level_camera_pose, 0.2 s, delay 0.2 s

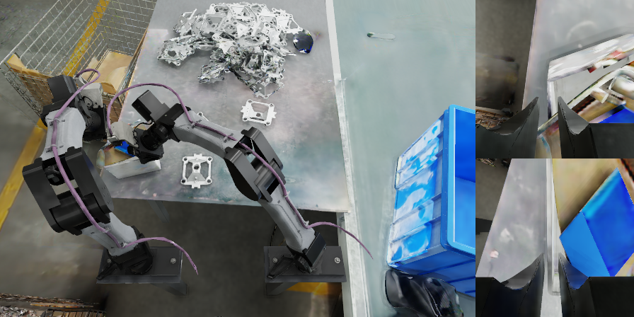R -272 782 431, -71 68 -16, -27 -5 96, 13. L -390 755 496, -5 85 52, 99 -1 11, 18. Camera 876, 2 87 49, 100 -2 0
R432696358429568484473495596013 L403689374495585552599499511018

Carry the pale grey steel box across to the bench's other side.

R433697357430569482473497596014 L403689374495585552599499511017
